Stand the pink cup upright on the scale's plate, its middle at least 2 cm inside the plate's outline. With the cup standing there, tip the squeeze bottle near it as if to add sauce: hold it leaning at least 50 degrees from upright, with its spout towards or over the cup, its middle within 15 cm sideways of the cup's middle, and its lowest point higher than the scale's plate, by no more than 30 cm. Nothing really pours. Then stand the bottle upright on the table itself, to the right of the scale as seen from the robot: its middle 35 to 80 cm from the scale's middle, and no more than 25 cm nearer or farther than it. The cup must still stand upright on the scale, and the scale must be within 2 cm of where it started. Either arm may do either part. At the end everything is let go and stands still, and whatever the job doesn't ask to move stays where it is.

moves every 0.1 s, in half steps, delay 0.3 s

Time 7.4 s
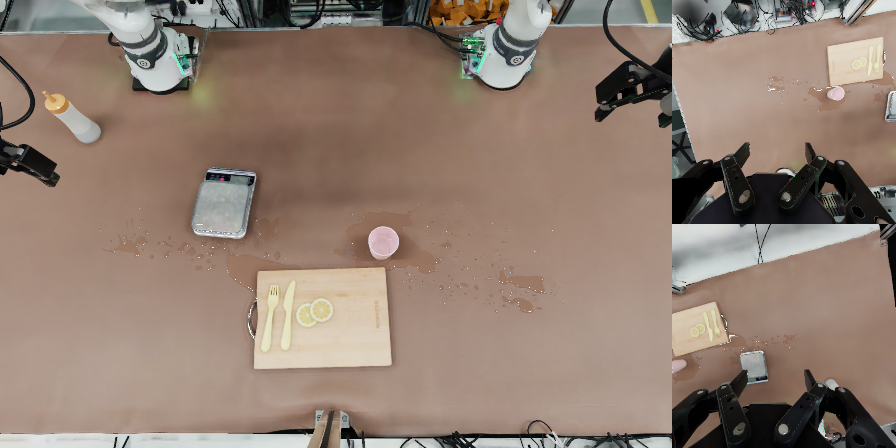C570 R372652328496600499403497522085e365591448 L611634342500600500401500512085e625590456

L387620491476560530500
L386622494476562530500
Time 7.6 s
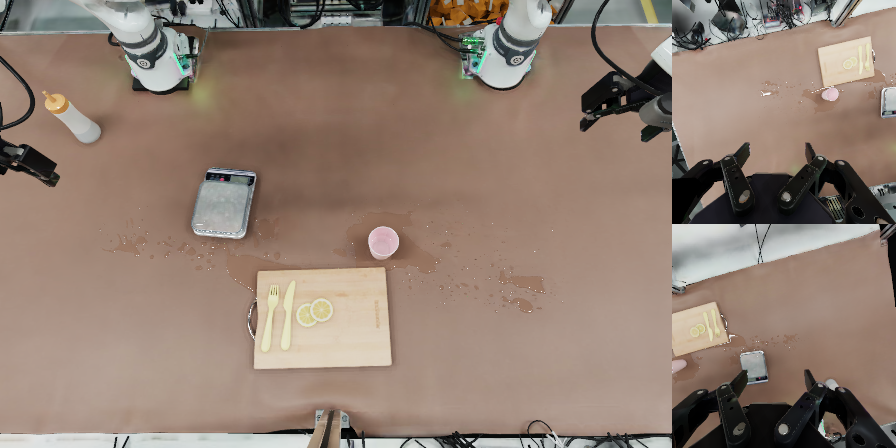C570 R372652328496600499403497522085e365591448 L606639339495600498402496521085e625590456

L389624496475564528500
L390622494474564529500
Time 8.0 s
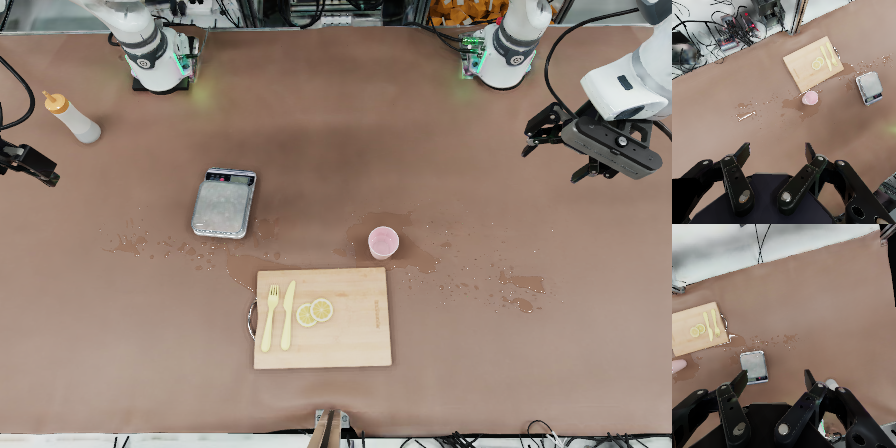C570 R372652328496600499403497522085e365591448 L588658334478597491414485549085e625590457

L393630475475564528500
L392634469475564528500
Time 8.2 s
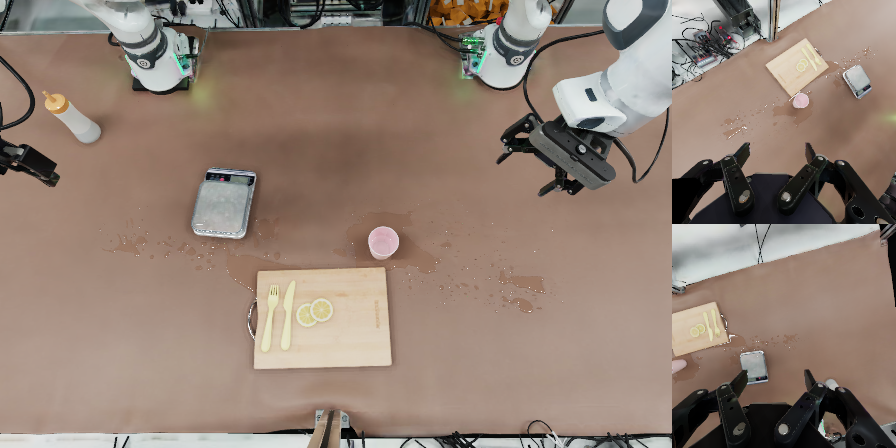C570 R372652328496600499403497522085e365591448 L580667333469595490425482564085e624590457

L393636466476564530500
L394638464474564531500
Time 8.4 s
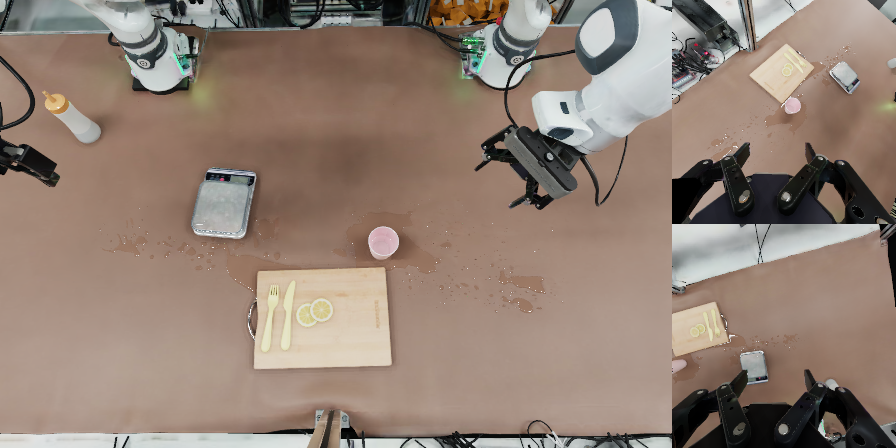C570 R372652328496600499403497522085e365591448 L572677333460591490438481576085e623591453

L398638462474562531500
L401634459474562529500
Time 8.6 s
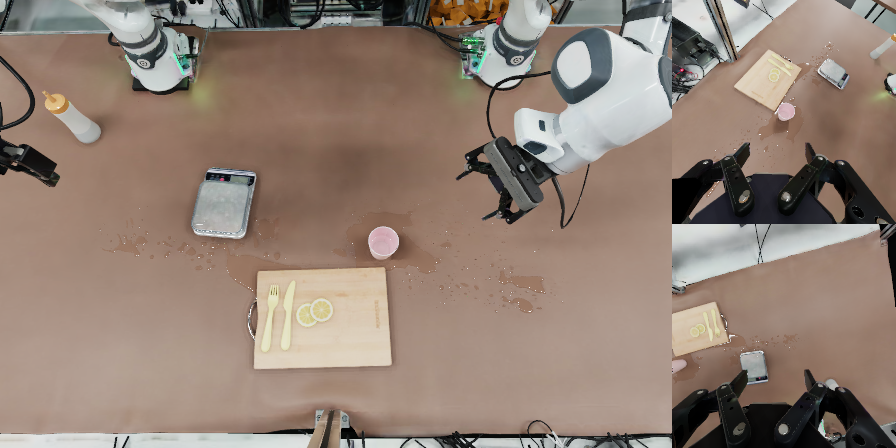C570 R372652328496600499403497522085e365591448 L564687331451587492453481586085e621592447

L411624456475558528500
L422616456477552528500
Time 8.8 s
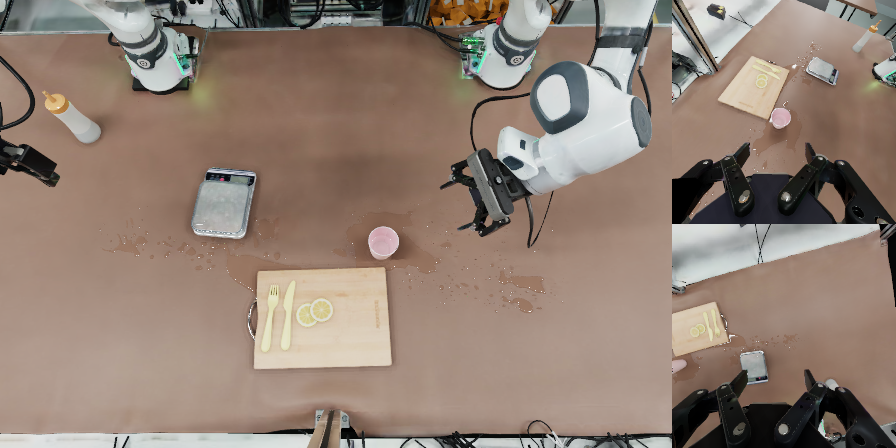C570 R372652328496600499403497522085e365591448 L557698331444583496469483594085e619596439

L438596459481544526500
L448578466485538524500
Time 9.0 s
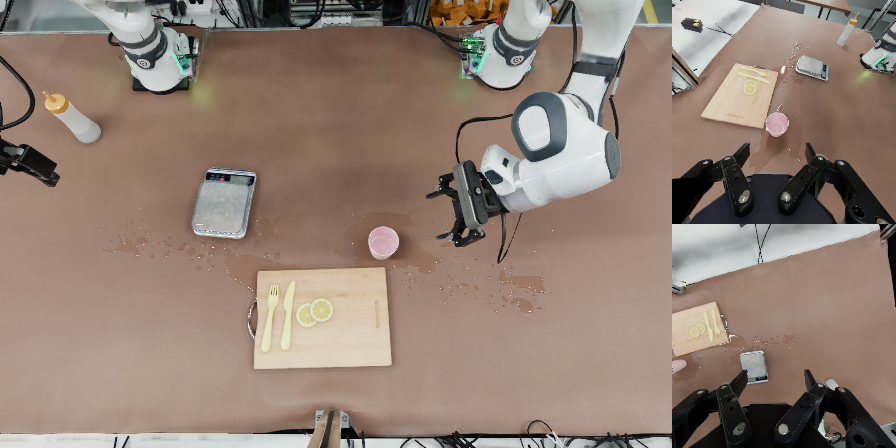C570 R372652328496600499403497522085e365591448 L550710330438579501485487598085e616600430

L462550473488530523500
L471528478491522519500
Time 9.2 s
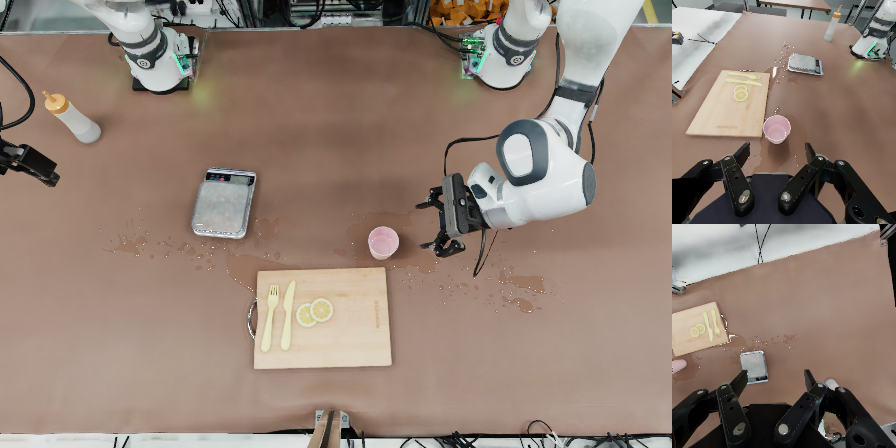C570 R372652328496600499403497522085e365591448 L546717328435576504496491599085e615604423

L479506483493514514500
L484490488496508511500
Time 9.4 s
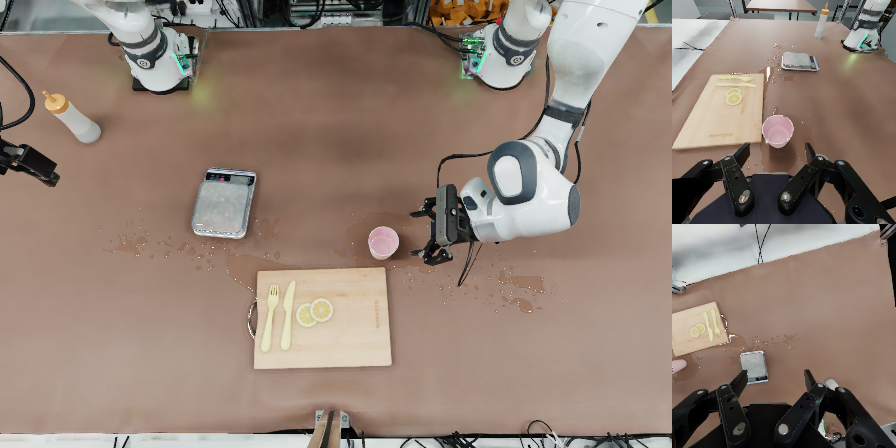C570 R372652328496600499403497522085e365591448 L542727326432573509508495600085e614611415

L487482490498506510500
L489480494497504508500
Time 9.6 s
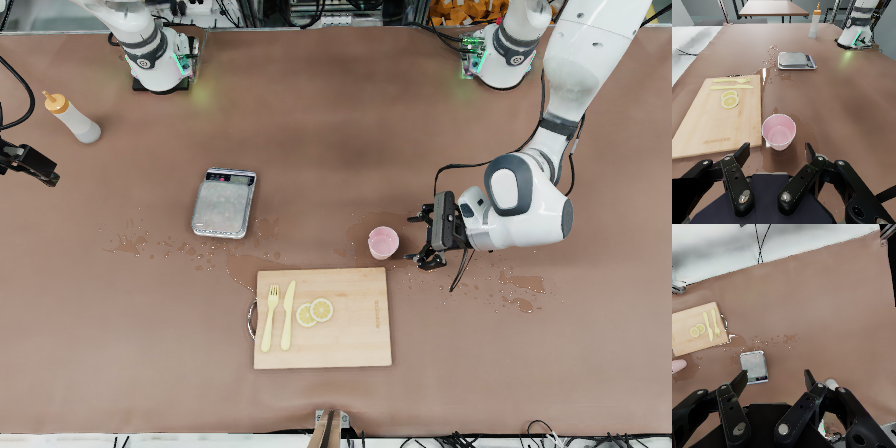C570 R372652328496600499403497522085e365591448 L541731325431572511512497599085e614615412

L491484495499504507500
L492488497499504507500
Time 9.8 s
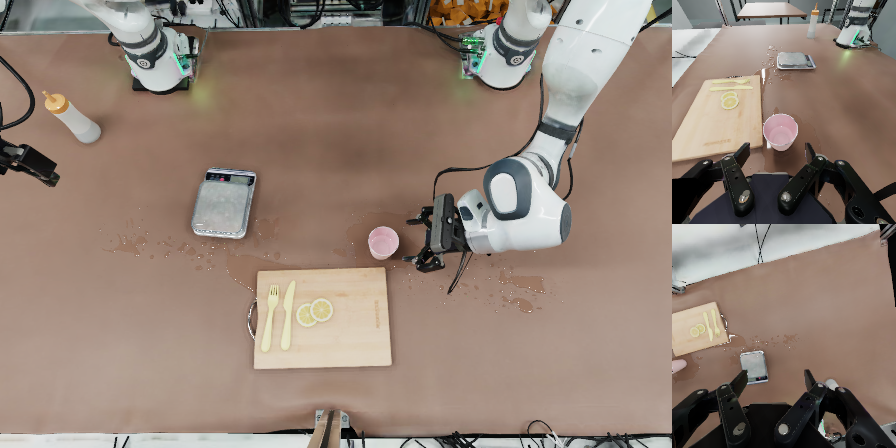C570 R372652328496600499403497522085e365591448 L540732324430571511514498599085e614616410

L495490498499502507500
L497494497
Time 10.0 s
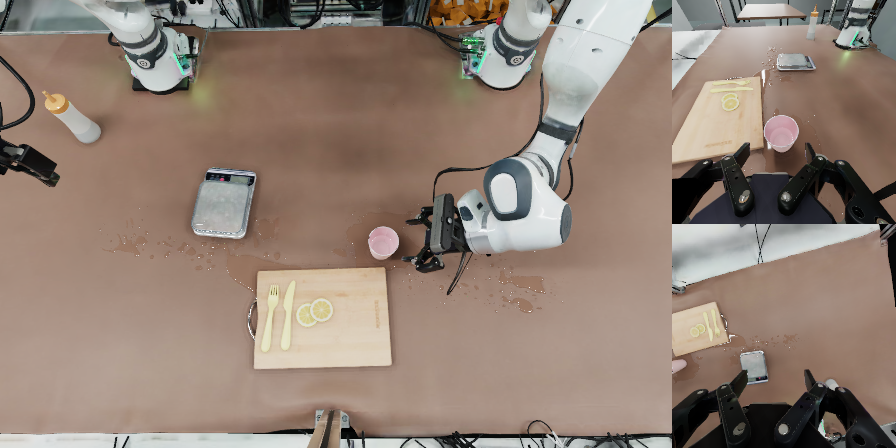C570 R372652328496600499403497522085e365591448 L540731324430570511514498599085e614616410

hold
hold
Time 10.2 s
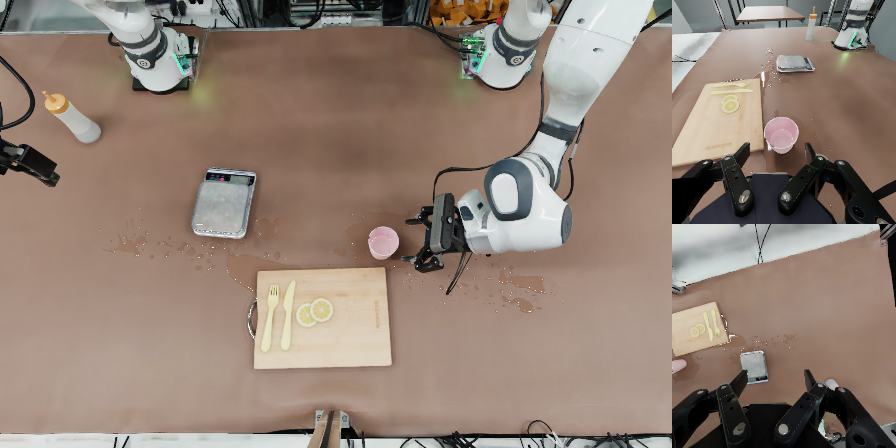C570 R372652328496600499403497522085e365591448 L539730324429570512515499599085e614616410

hold
hold
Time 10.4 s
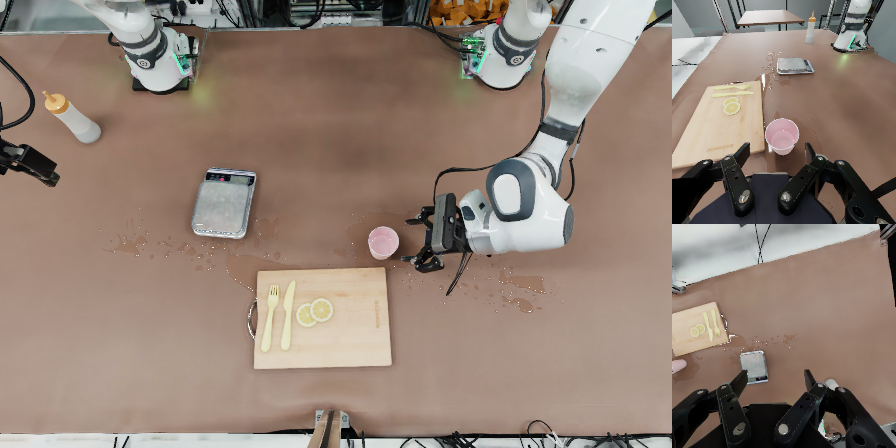C570 R372652328496600499403497522085e365591448 L539729324428568512516500599085e615616410

hold
hold
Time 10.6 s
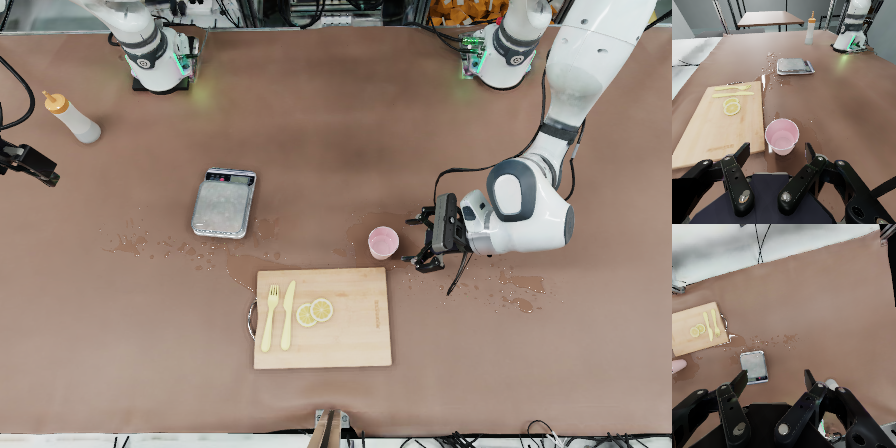C570 R372652328496600499403497522085e365591448 L539729324428568512516500599085e615616410

hold
L496514502
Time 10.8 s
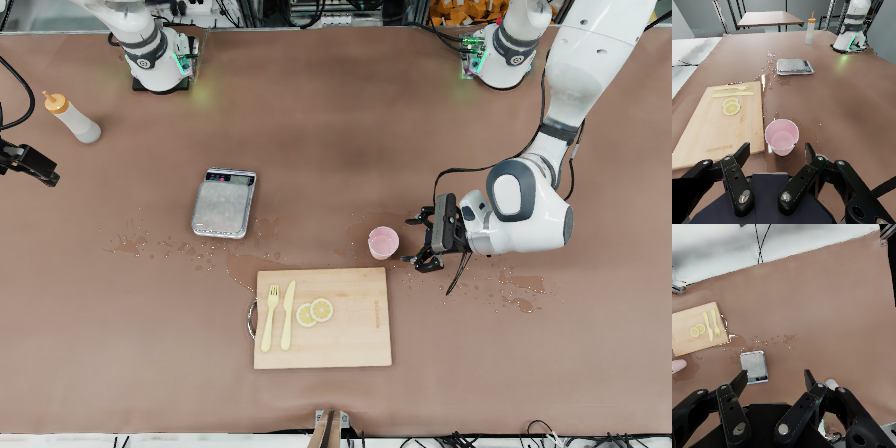C570 R372652328496600499403497522085e365591448 L539729324428568512516500599085e615616410

L493526505
L483548510
L473566512
L458574510
L448574510
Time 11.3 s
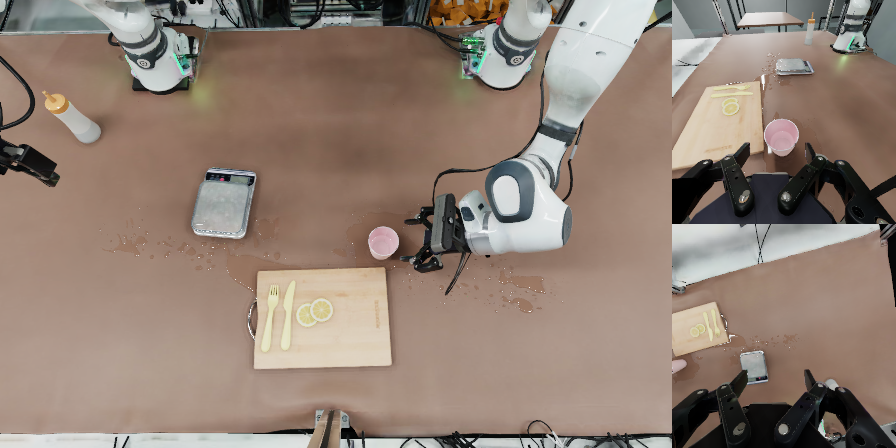C570 R372652328496600499403497522085e365591448 L538731324427567512516499599085e615617409

L443556505
L444540503
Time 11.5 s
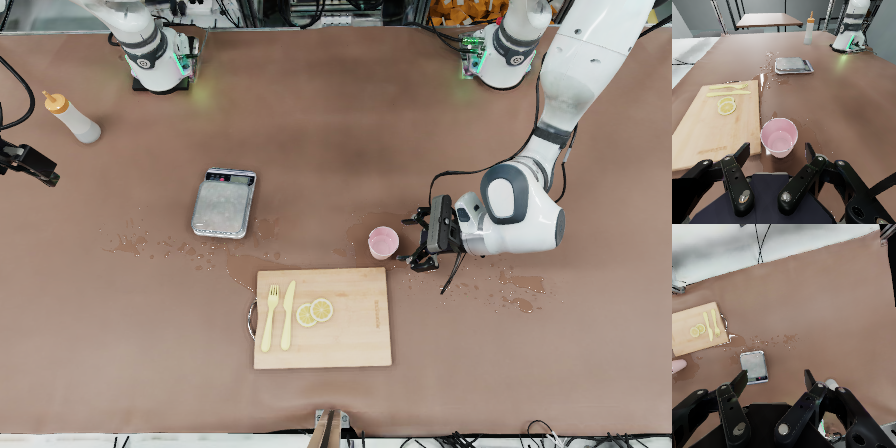C570 R372652328496600499403497522085e365591448 L537733325427567513516499599085e614618408

L454522499
L463512496
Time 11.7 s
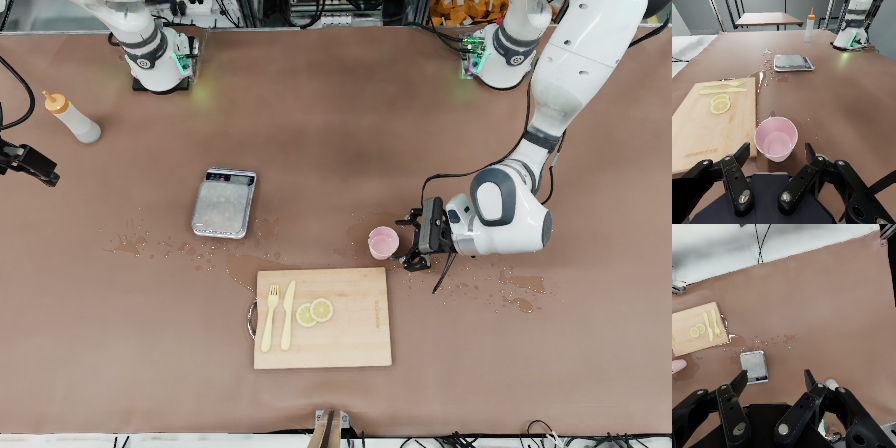C570 R372652328496600499403497522085e365591448 L534739327427567513516498599085e613621406

L479506496
L491504495
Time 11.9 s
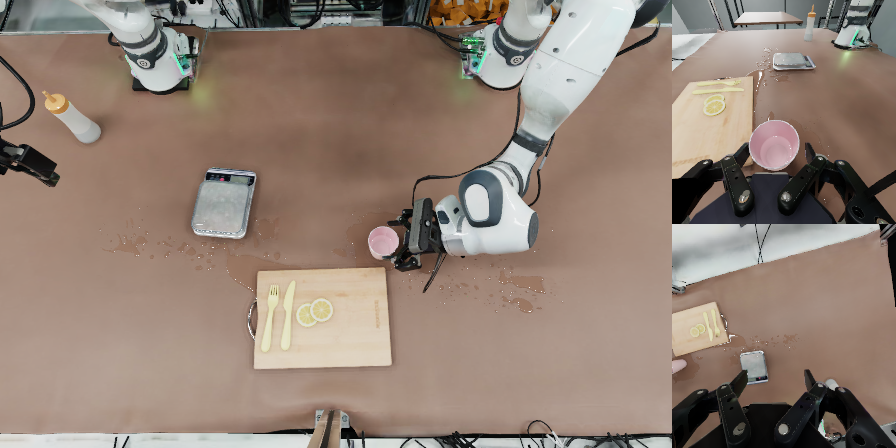C570 R372652328496600499403497522085e365591448 L529743328427567513517498599085e611624405

L498504495
L499504494
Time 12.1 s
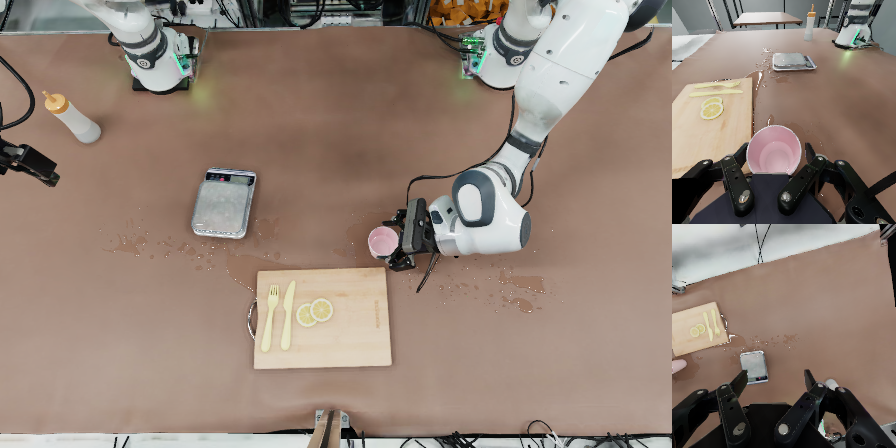C570 R372652328496600499403497522085e365591448 L526744328427567513517499599085e610625404

L500506496499498494500
L499504498
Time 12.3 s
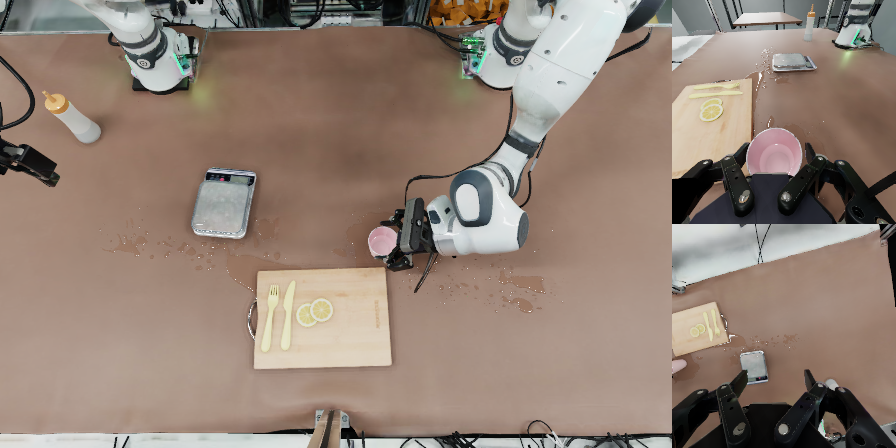C570 R372652328496600499403497522085e365591448 L525743328427567513517499599085e609625404

L498504501
hold
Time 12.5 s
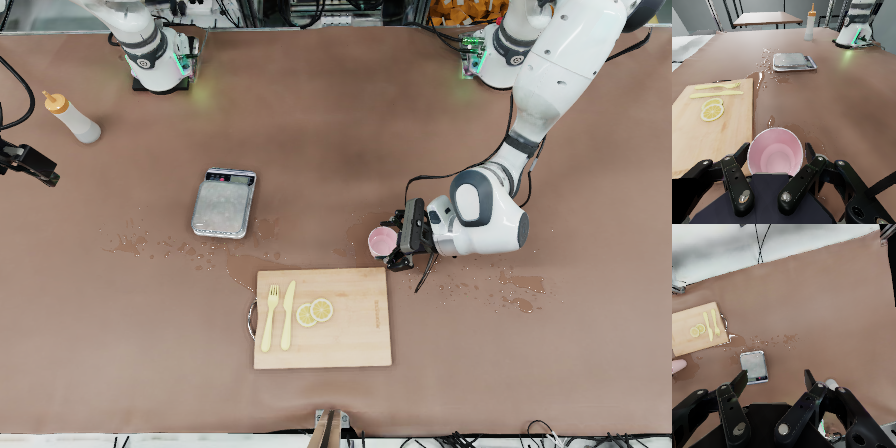C570 R372652328496600499403497522085e365591448 L525744328427567513517500599085e609625404

L504504500
L506502499
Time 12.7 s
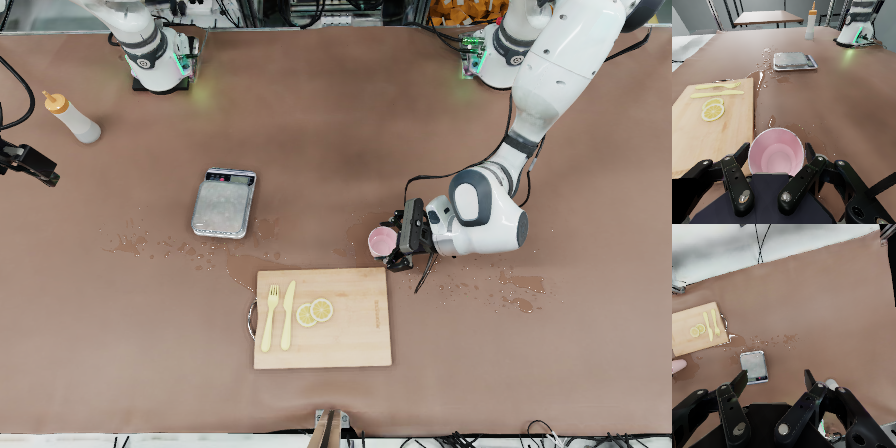C570 R372652328496600499403497522085e365591448 L525744327427567512517500599085e609625405

L506502499
L504500500
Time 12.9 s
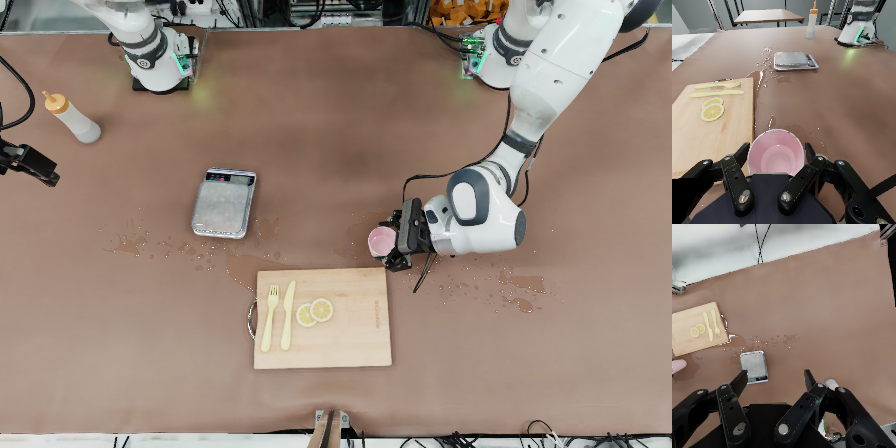C570 R372652328496600499403497522085e365591448 L524744328427568512516500599085e609625405

hold
hold
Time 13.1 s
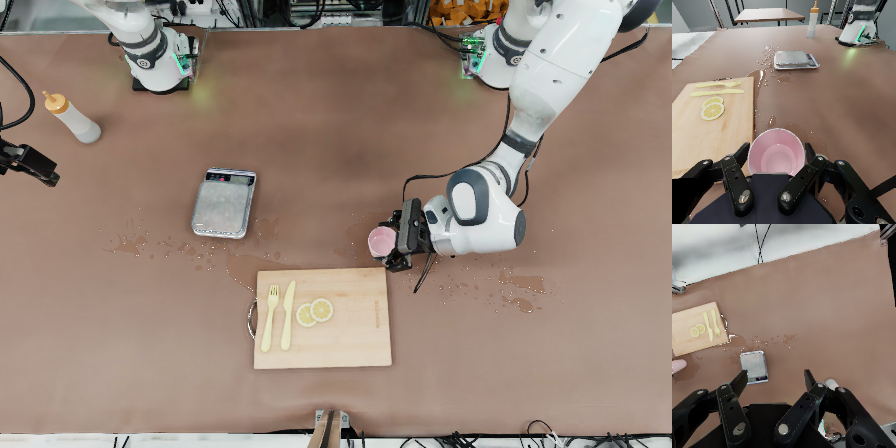C570 R372652328496600499403497522085e365591448 L525744327428568512516500599085e608625405

hold
hold
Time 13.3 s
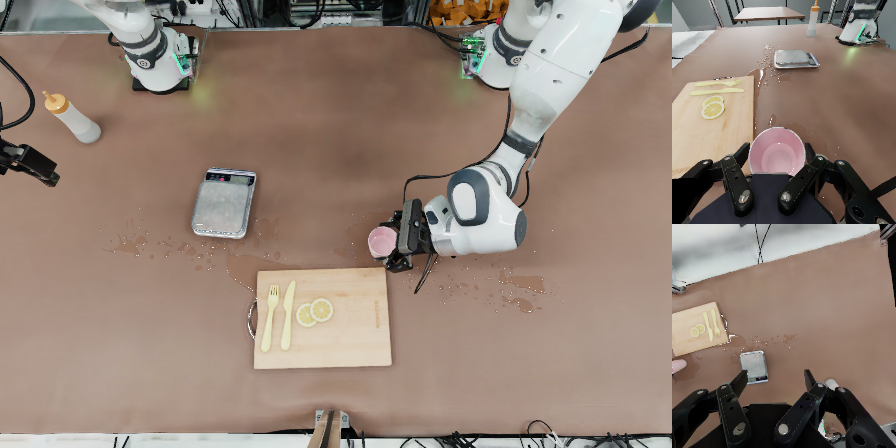C570 R372652328496600499403497522085e365591448 L525744327428569512516499599085e608625405

L499498503501500502460
L499498503501500502460
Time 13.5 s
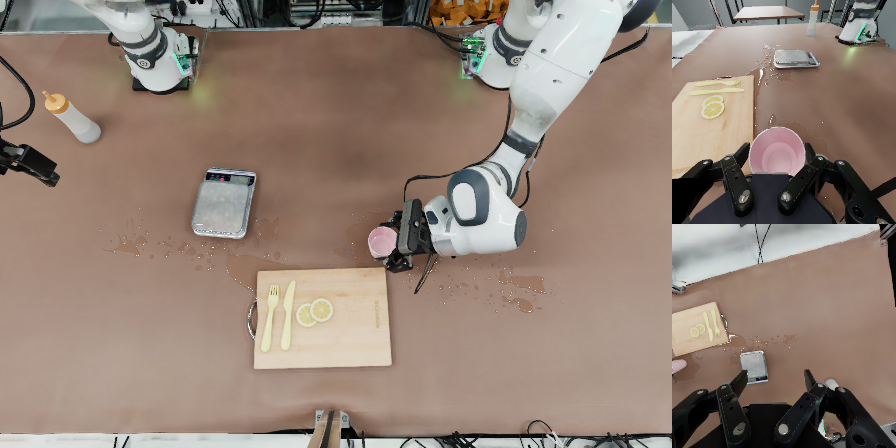C570 R372652328496600499403497522085e365591448 L525744327428569512516499599085e608625405

L499498503501500502460
L499498503501500502460
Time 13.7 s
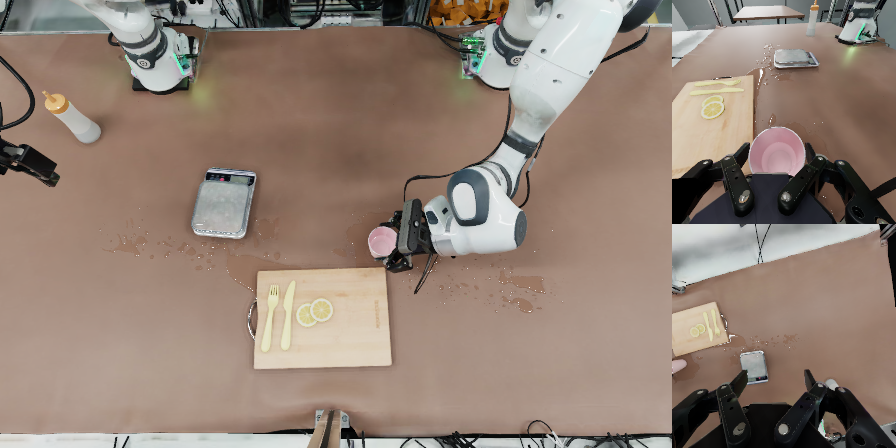C570 R372652328496600499403497522085e365591448 L525744327429569512516499599085e608625405

L499498503501500502460
L499498503501500502460
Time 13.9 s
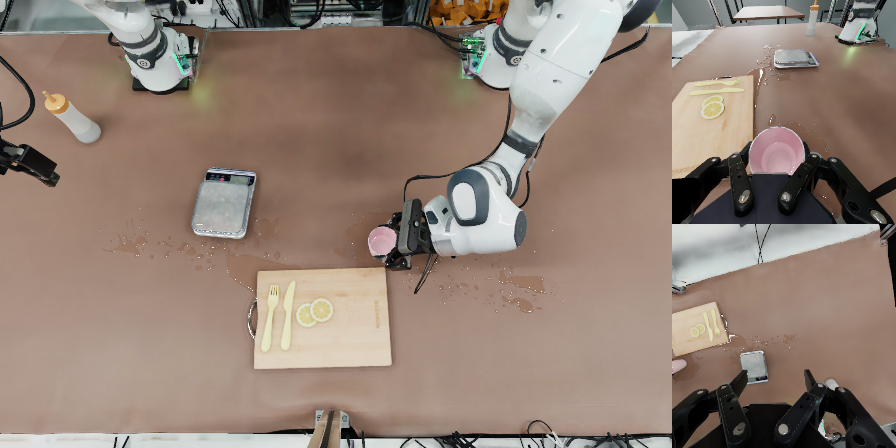C570 R372652328496600499403497522085e365591448 L525744327429569512516499599075e608625405

hold
hold
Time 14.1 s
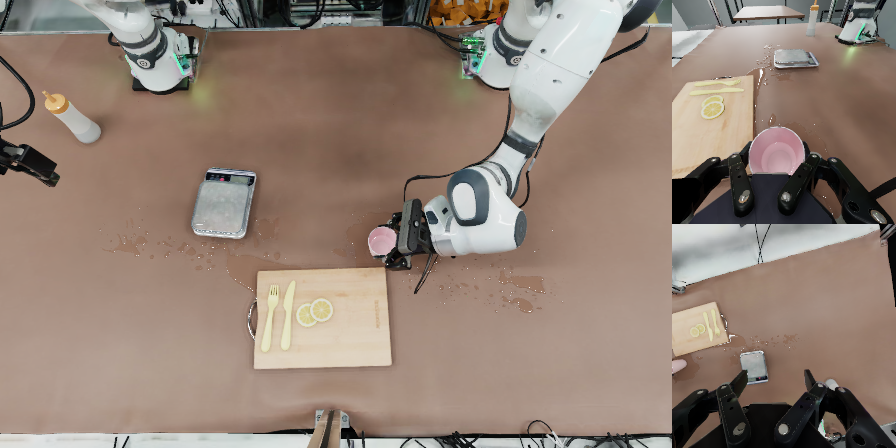C570 R372652328496600499403497522085e365591448 L525744327429569512516499599075e608625405

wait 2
L501484502
L500468500
L496434500498496501490
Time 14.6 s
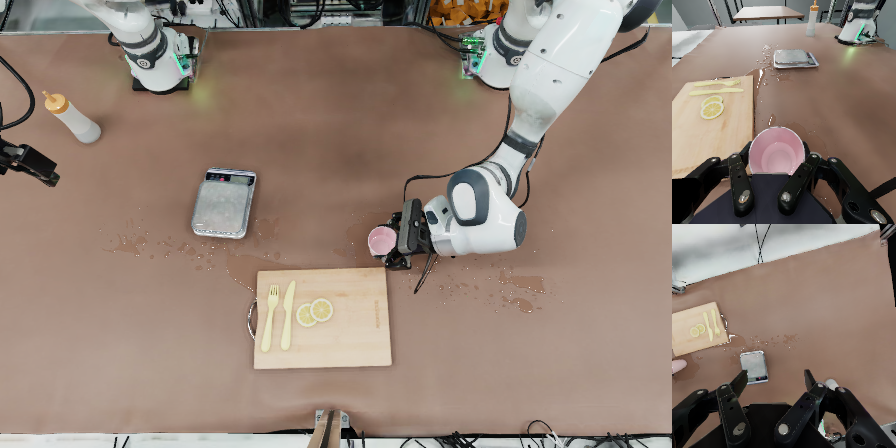C570 R372652328496600499403497522085e365591448 L525744327428569512516499599075e608625405

L491398500498494501490
L462378508498488501490
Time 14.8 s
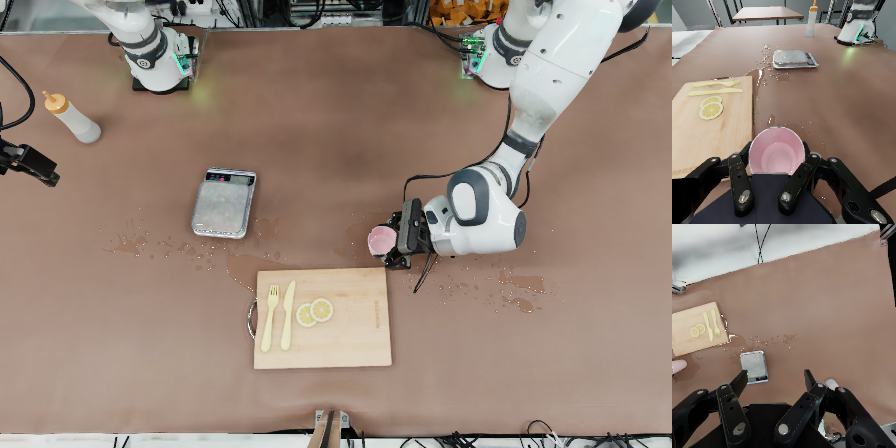C570 R372652328496600499403497522085e365591448 L525744328428569513517499599075e608625405

L437374521500484500490
L397398539499478498490
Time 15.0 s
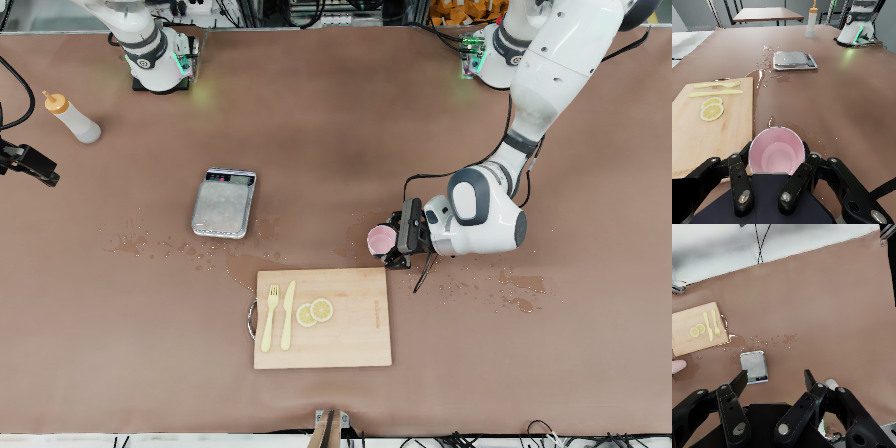C570 R372652328496600499403497522085e365591448 L524742327428568512516499599075e608624405

L365424546498472496490
L345454549496466495490
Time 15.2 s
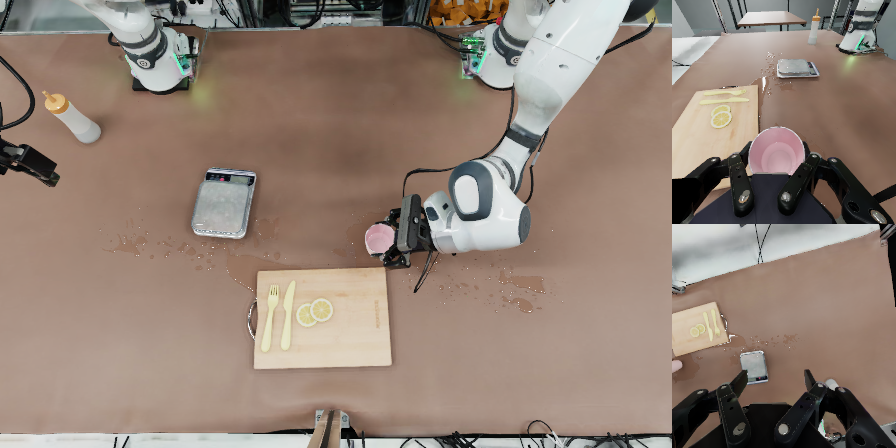C570 R372652328496600499403497522085e365591448 L521733326427567511514499599075e608620408

L336474549498462495490
L336484544498460496490
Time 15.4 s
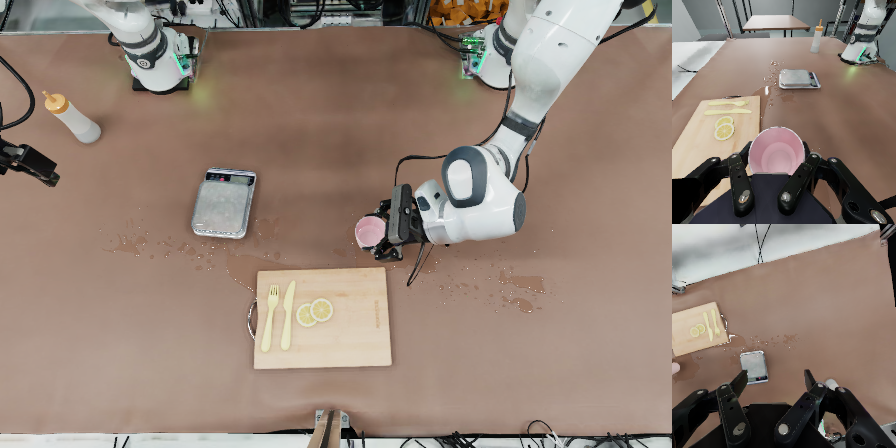C570 R372652328496600499403497522085e365591448 L514725328426567508509498600075e607617412

L339490536497458499490
L338494525497458499490
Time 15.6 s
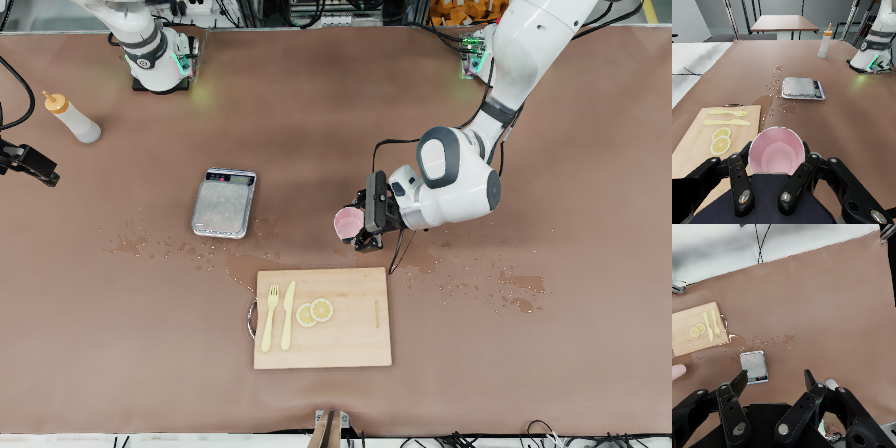C570 R372652328496600499403497522085e365591448 L501721332426568502502498600075e602615415

L333498517496458502490
L328502512496458502490
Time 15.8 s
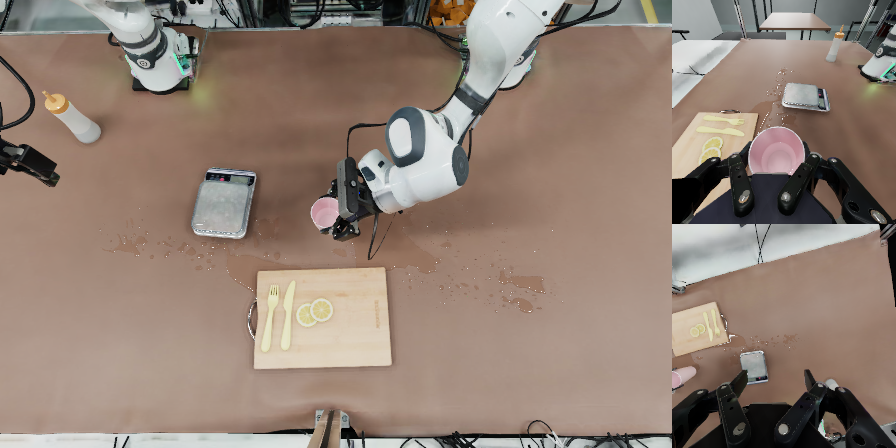C570 R372652328496600499403497522085e365591448 L491721336427568498495498600075e598615417

L324506508494460501490
L323510506494462501490
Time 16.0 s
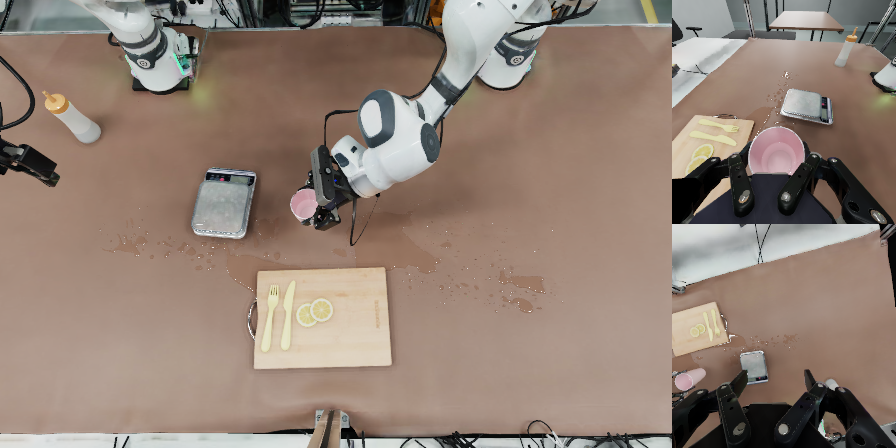C570 R372652328496600499403497522085e365591448 L476720342429569489483498598075e590617420

L319510506492462501490
L323514504490466502490
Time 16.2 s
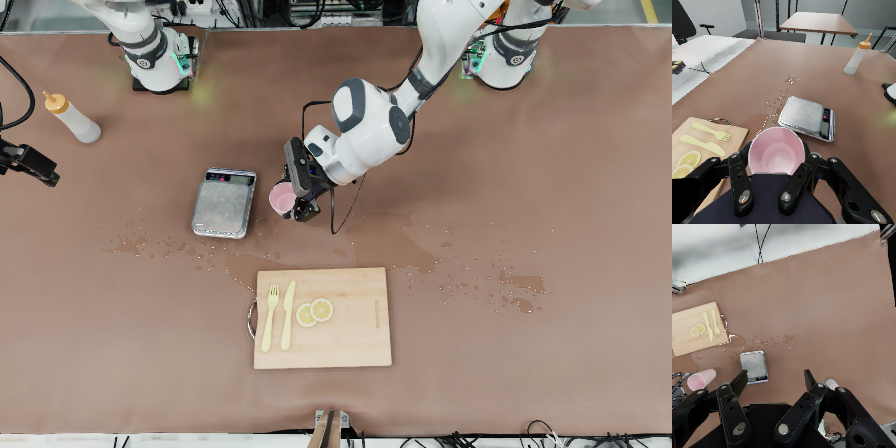C570 R372652328496600499403497522085e365591448 L464720346430569483473496596075e582621423

L324516503487470501490
L345522501486480502490
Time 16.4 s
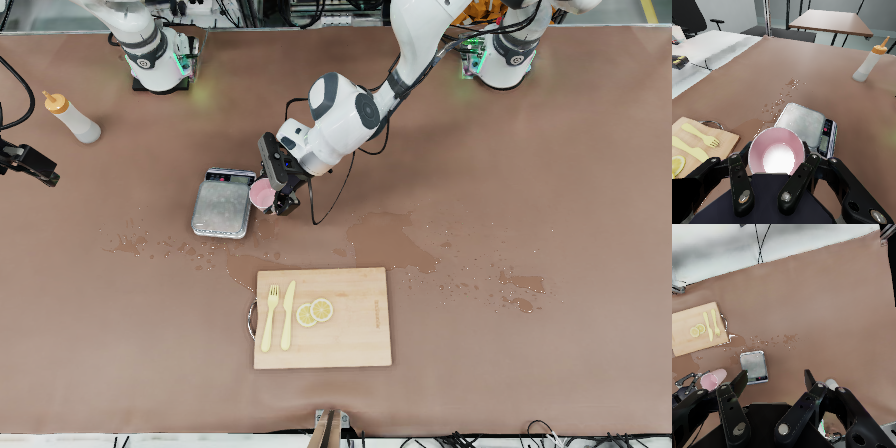C570 R372652328496600499403497522085e365591448 L452722349433570478464495593075e572627428

L366530498486488504490
L402534491486494504490
